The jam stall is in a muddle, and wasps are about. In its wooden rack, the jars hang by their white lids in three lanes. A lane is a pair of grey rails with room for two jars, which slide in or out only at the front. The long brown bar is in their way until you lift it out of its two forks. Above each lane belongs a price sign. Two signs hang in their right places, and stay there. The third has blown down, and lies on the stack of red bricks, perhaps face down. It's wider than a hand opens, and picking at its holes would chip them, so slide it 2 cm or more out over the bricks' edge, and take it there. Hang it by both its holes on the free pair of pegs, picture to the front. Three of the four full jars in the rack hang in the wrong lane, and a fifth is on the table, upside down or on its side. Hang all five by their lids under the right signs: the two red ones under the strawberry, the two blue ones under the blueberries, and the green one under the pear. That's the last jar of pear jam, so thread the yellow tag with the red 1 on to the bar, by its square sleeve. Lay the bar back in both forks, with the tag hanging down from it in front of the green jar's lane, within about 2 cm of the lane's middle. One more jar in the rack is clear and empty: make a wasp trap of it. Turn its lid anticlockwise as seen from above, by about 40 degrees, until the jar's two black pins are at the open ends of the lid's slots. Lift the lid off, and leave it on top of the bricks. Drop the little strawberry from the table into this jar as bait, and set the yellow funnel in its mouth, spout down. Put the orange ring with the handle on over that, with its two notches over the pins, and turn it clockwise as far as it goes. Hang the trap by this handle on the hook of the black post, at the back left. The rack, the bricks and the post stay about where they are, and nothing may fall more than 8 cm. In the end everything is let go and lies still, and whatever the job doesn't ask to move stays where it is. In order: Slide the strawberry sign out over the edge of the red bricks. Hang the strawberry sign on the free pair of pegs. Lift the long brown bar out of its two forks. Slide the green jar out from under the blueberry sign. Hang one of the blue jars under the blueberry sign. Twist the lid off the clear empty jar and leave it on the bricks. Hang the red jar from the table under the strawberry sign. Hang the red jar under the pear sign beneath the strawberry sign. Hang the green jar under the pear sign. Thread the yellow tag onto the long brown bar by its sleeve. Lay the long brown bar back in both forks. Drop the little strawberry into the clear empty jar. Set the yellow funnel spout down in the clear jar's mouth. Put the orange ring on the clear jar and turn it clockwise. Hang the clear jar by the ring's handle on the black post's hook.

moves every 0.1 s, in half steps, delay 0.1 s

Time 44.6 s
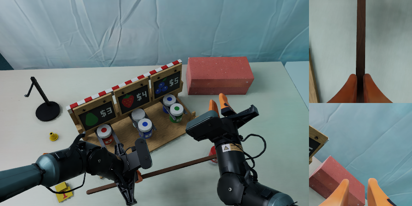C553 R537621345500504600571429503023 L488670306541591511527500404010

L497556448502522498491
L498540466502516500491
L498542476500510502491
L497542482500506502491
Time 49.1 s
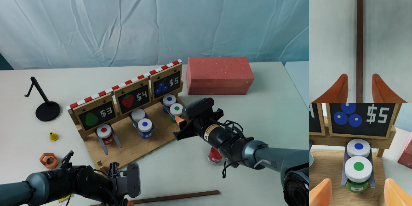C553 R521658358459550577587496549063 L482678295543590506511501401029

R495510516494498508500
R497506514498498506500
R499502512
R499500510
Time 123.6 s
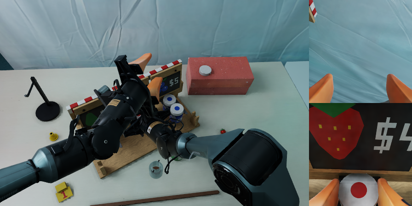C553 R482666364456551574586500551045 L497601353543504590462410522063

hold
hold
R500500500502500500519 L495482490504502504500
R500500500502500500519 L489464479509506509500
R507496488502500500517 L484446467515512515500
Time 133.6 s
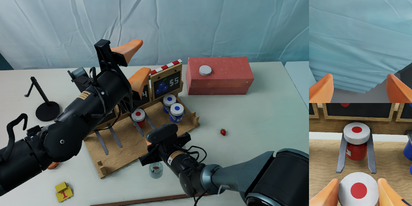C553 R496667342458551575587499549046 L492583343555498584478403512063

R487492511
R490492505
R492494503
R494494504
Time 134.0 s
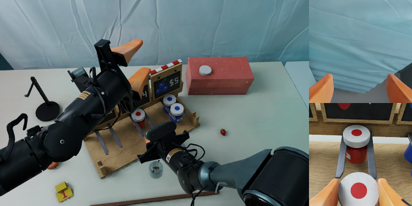C553 R495667343458551575587499549046 L492583343555498584478403512063

R494494504
R494492504
R494492504
R496494502
R498496502
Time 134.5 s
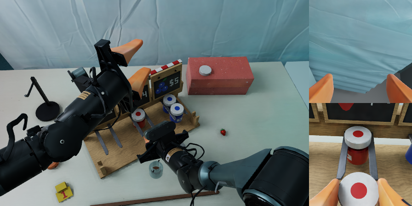C553 R495666344457550575587499550046 L492583343555498584478403512063

hold
hold
hold
R496498506
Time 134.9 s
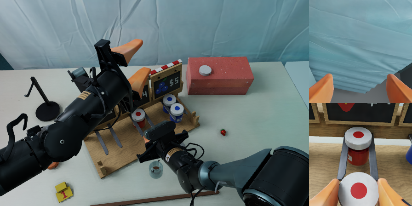C553 R495666344457550575587500550046 L492583343555498584478403512063

R491500509500498500490
R491502509
R491502509
R493504510
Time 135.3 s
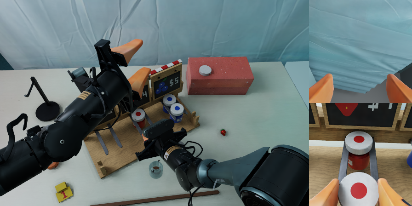C553 R493665345456549575586500551046 L492583343555498584478403512063

R493506510
R493506510
R493506510
R495504510
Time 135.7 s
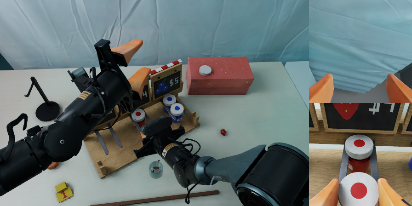C553 R492666347456549575586500550046 L492583343555498584478403512063

R493504510
R491502511
R493502510
R493502510
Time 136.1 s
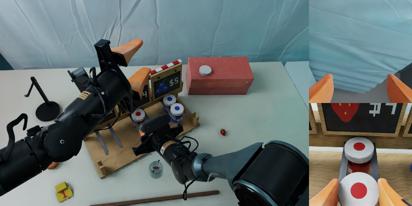C553 R491666349456549575586500550046 L492583343555498584478403512063

R493504512
R493504512
R493504512
R493504512
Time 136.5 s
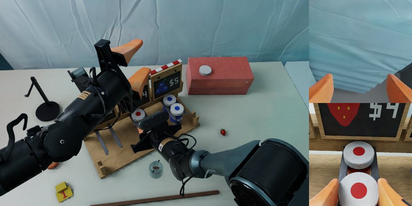C553 R490666351456549575587501550046 L492583343555498584478403512063

R494504508
R494504508
R493506510
R495506508
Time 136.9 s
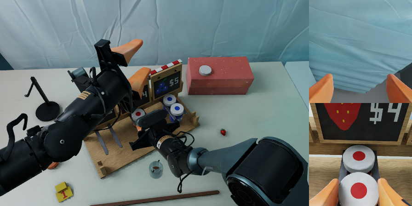C553 R488666353456549575587501550046 L492583343555498584478403512063

R498506502
R500506498
R500504498
R500504498
R500504498
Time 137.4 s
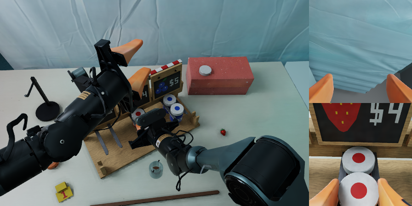C553 R488666354456549575587501550046 L492583343555498584478403512063

hold
hold
hold
hold
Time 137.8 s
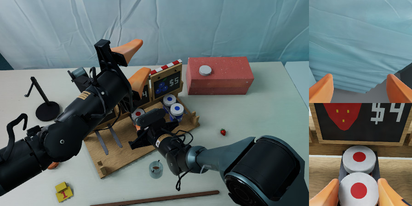C553 R488667354456550575586500550046 L492583343555498584478403512063

R502500500498500500519
R500502500498500500519
R500500498498500500516
R500502496
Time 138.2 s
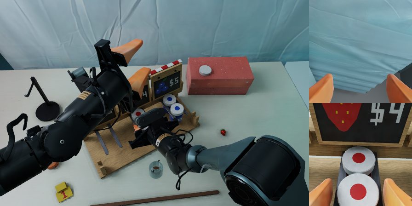C553 R488666354456550575586500551062 L492583343555498584478403512063

R500502496
hold
hold
R511494481
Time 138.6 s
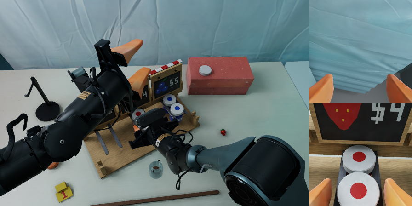C553 R488667354456551574586500551063 L492583343555498584478403512063

R523486461
R540486442500504500500
R552486435500506500500
R554486441502508500500
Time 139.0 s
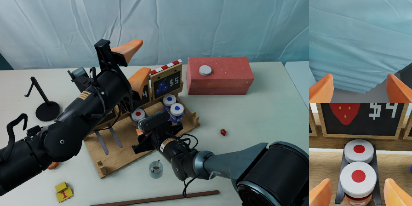C553 R492664348456551574586501551063 L492583343555498584478403512063

R561494448502510500500
R569502450502514500500
R577508451502516500500
R575514455502516500500
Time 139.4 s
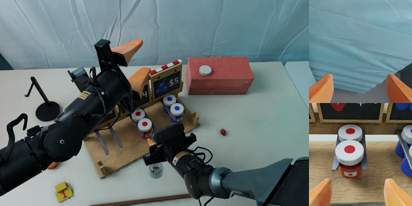C553 R502663339460551576589501546063 L492583343555498584478403512063

R567516460502514500500
R556516468502512500500
R548514473502510502500
R539510478500510502500
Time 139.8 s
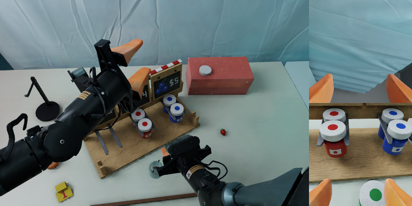C553 R512666333466551579592499540063 L492583343555498584478403512063

R531510482500508502500
R527510484500508502500
R525510486502506502500
R523510487500506502500
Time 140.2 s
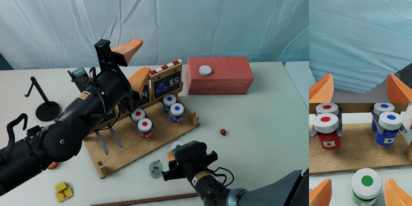C553 R516667330468550580593499537063 L492583343555498584478403512063

R523512487
R523516487498506500500
R521516487
R517514491
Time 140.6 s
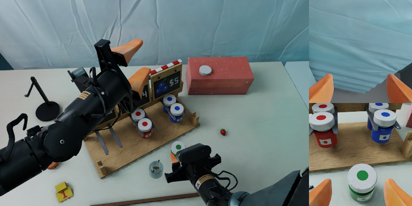C553 R518668329469550581594501535063 L492583343555498584478403512063

R512512493
R510510495
R510510495
R510510495
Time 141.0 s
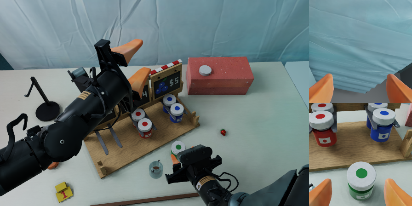C553 R518668329469549581594501535063 L492583343555498584478403512063

R510510495
R508508497
R506504498
hold
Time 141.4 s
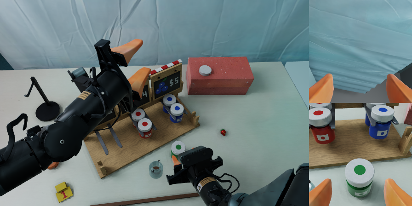C553 R520669328470550581594500534063 L492583343555498584478403512063

hold
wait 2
R495510516500502498500
R490518529500504498500
R486514531
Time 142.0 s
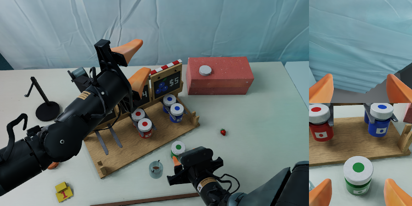C553 R520671328472551581594499534063 L492583343555498584478403512063

R482506535
R482504533
R480504531502500504500
R482504527
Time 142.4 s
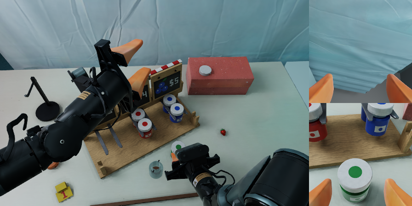C553 R519674333474552581595499531063 L492583343555498584478403512063

R482502525
R484502523
R484500525
R484500525
